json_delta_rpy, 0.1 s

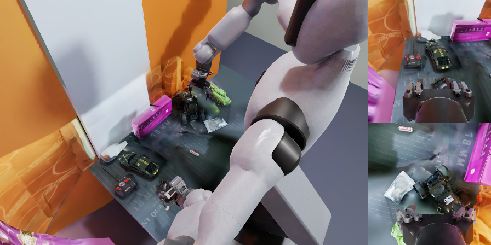R 455 -278 144, 6 2 -100, 99 14 6, 90. L 316 247 157, 68 -20 -71, -23 -97 5, 53. Camera -11 598 1203, 33 -52 -79, -84 -54 0

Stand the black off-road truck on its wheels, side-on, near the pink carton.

{"right": {"position": {"x": 8.6, "y": 2.0, "z": -1.1}, "rotation": {"roll": -0.6, "pitch": 0.3, "yaw": 6.8}}, "left": {"position": {"x": -1.1, "y": 19.4, "z": 6.5}, "rotation": {"roll": -0.5, "pitch": -3.3, "yaw": -0.7}, "grip": 0.65}}
